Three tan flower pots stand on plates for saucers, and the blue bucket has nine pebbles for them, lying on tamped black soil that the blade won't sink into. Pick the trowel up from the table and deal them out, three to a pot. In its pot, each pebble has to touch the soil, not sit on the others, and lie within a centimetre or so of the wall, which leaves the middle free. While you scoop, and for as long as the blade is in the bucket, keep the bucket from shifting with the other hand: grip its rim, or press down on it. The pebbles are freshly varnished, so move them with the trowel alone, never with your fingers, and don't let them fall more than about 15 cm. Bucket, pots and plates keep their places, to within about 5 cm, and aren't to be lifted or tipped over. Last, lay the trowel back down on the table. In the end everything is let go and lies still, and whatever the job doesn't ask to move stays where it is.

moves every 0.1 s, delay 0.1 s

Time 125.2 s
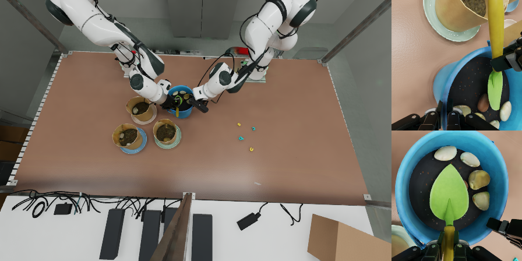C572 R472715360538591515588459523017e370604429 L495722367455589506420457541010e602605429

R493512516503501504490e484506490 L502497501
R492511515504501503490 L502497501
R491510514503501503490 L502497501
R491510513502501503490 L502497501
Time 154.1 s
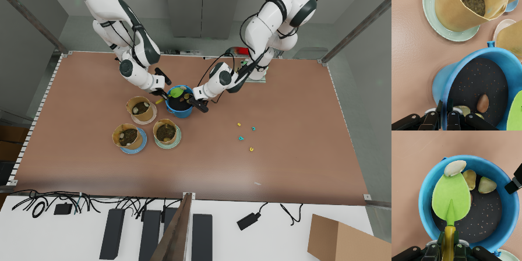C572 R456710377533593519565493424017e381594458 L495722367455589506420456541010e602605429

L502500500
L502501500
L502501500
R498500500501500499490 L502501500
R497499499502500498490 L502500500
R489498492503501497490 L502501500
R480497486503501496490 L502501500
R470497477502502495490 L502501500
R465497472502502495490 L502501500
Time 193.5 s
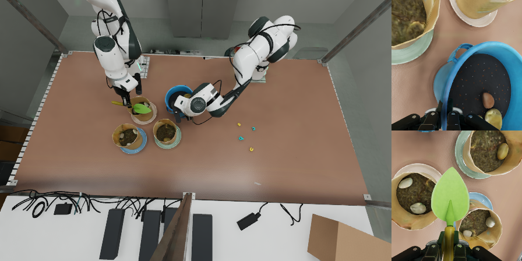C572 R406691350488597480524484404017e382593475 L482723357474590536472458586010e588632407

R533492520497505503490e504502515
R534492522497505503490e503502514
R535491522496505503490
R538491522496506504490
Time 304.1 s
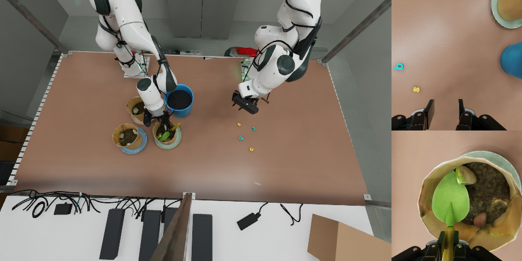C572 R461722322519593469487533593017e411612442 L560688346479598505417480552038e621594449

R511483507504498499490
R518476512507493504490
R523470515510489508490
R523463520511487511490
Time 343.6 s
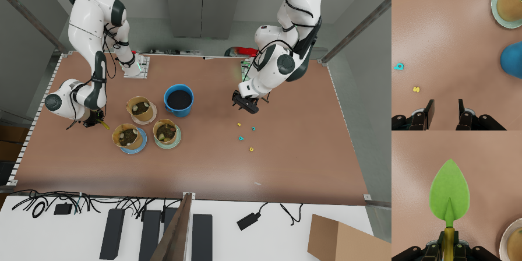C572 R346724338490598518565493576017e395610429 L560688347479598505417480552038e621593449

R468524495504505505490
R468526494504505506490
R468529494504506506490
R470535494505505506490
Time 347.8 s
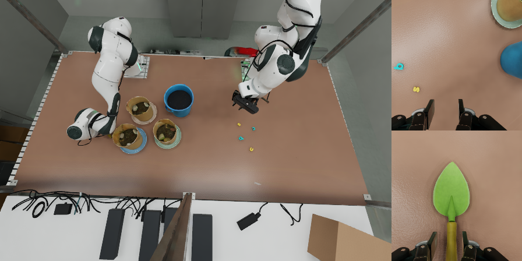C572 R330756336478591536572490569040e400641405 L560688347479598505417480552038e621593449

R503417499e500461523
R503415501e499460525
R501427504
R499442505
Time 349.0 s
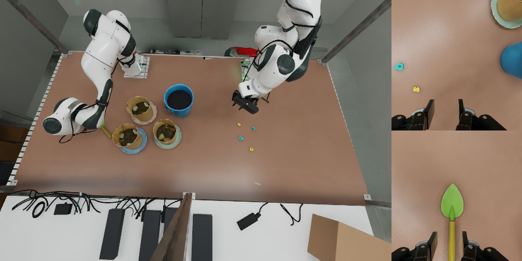C572 R331725333476590536571491569040e401630412 L560688347479598505417480552038e621593449

R501499504
R501502503
R501504501
R501504499
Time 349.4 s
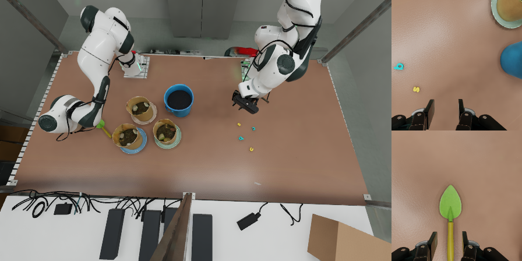C572 R331723335479591535573491568040e399627413 L560688347479598505417480552038e621593449

R501503498
R500502497
R498501497
R498500497
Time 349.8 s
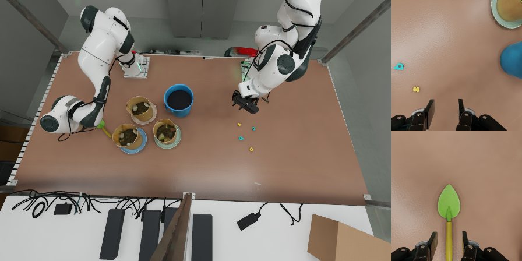C572 R332724335479591536573490568040e399627413 L560688347479598505417480552038e621593449

R498500498
hold
hold
hold
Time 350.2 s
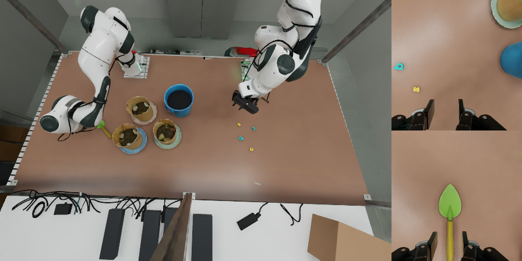C572 R331724334478591535573491568040e399627413 L560688347479598505417480552038e621593449

hold
hold
hold
hold
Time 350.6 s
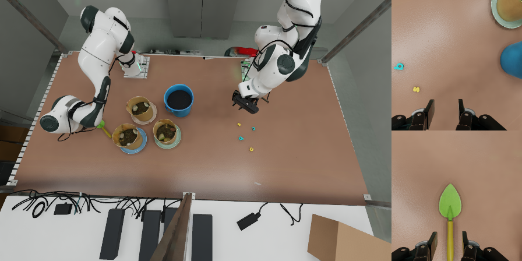C572 R331724334478591535573491568040e399627413 L560688347479598505417480552038e621593449

hold
hold
hold
hold
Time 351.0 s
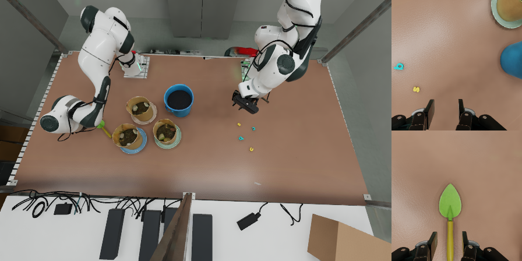C572 R331724334478591535573491568040e399627413 L560688347479598505417480552038e621593449

hold
hold
hold
hold
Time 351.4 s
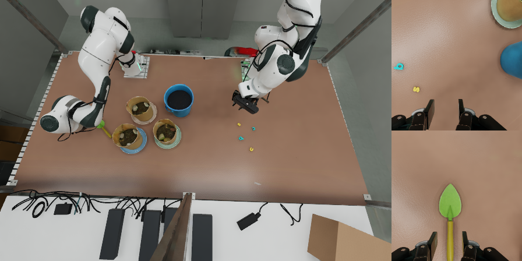C572 R331724334478591535573491568040e399627413 L560688347479598505417480552038e621593449

done
